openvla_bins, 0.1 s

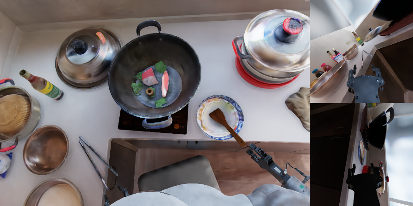R 356 174 754, -58 -62 53, -24 -49 -84, 60. L -162 357 813, -57 -78 25, 72 -32 62, 60. Camera 873, -12 -31 -94

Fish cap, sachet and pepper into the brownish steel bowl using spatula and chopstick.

125 127 132 127 128 128 128 126 126 131 126 126 132 110
